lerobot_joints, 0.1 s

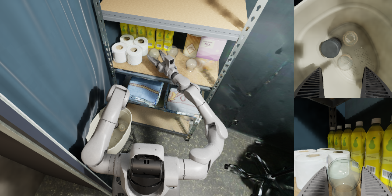R joints -1 -40 -36 -107 65 -31 -11, 762 -2 703, 83 56 -4, 56 -83 0, 85. L joints -63 -17 -166 -89 -137 17 -26, 465 315 216, -6 21 -98, -77 -64 -9, 105. Camera -182 -8 1538, 56 3 -83, 6 -100 1
{"right_j1.pos": -1.0, "right_j2.pos": -40.4, "right_j3.pos": -36.1, "right_j4.pos": -106.6, "right_j5.pos": 64.9, "right_j6.pos": -31.3, "right_j7.pos": -11.0, "right_grip.pos": 70, "left_j1.pos": -63.2, "left_j2.pos": -16.5, "left_j3.pos": -165.8, "left_j4.pos": -89.3, "left_j5.pos": -136.8, "left_j6.pos": 16.5, "left_j7.pos": -26.0, "left_grip.pos": 87}

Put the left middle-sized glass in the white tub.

{"right_j1.pos": -1.0, "right_j2.pos": -40.4, "right_j3.pos": -36.1, "right_j4.pos": -106.6, "right_j5.pos": 64.9, "right_j6.pos": -31.3, "right_j7.pos": -11.0, "right_grip.pos": 66, "left_j1.pos": -76.3, "left_j2.pos": -21.0, "left_j3.pos": -170.1, "left_j4.pos": -88.8, "left_j5.pos": -134.0, "left_j6.pos": 29.3, "left_j7.pos": -35.2, "left_grip.pos": 88}
